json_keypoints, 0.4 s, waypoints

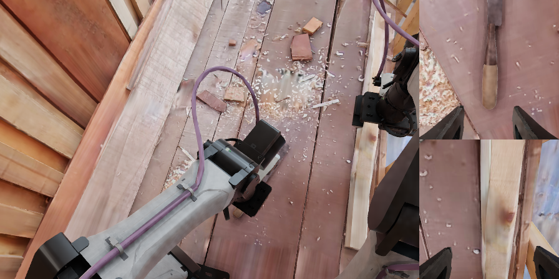R 415 -199 88, 8 0 -100, -1 -100 0, 67. L 195 48 88, 9 -5 -99, -36 -93 1, 39. Camera 55 1 723, 36 22 -91, 27 -96 -13
{"right": {"points": [404.7, -199.2, 207.2, 414.8, -155.5, 87.6, 414.2, -242.7, 87.5]}, "left": {"points": [184.4, 53.7, 207.7, 184.9, 20.7, 88.7, 205.9, 75.6, 88.1]}}

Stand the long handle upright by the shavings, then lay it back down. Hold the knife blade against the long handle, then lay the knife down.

{"right": {"points": [409.5, -196.7, 197.8, 415.8, -154.0, 77.8, 415.1, -240.3, 78.1]}, "left": {"points": [182.1, 50.4, 198.0, 179.6, 19.8, 78.5, 200.4, 73.6, 78.2]}}
